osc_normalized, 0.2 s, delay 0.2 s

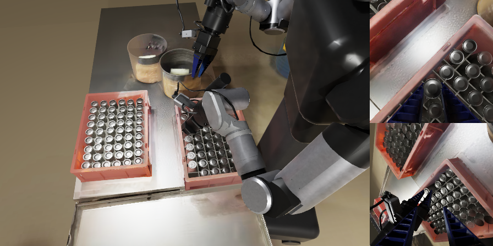R 318 -156 273, 34 49 -80, -45 -67 -60, 46. L 336 -18 126, 42 -26 -87, -52 -85 0, 30. Camera 296 468 860, 6 -57 -82, -99 -10 0

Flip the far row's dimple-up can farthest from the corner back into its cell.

[0.005, -0.004, 0.000, -0.004, -0.007, -0.001, 0.11, 0.000, 0.002, 0.109, -0.019, 0.014, 0.009, 1.00]
